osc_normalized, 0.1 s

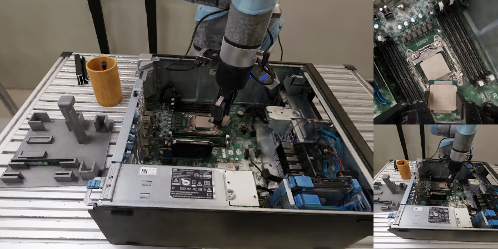R 336 1 63, -2 -3 -100, -84 54 0, 42. Camera 762 -125 470, -69 6 -72, 3 100 5

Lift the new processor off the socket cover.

[0.002, 0.023, -0.004, -0.001, 0.002, 0.113, 0.96]
